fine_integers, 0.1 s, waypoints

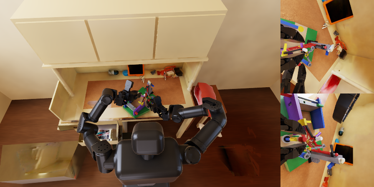R 488 -61 141, 77 42 -48, 48 -88 0, 25. L 519 28 228, 56 -54 -62, -62 -78 12, 28. Camera -165 36 1249, 55 -2 -83, -5 -100 -1
48802,-6108,14072,-24306,-6247,-14356,2528,51850,2825,22790,24086,-7577,10905,2834

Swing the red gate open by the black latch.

48829,-6175,13989,-24422,-6230,-14193,2556,52574,854,21322,24767,-8423,10612,2850
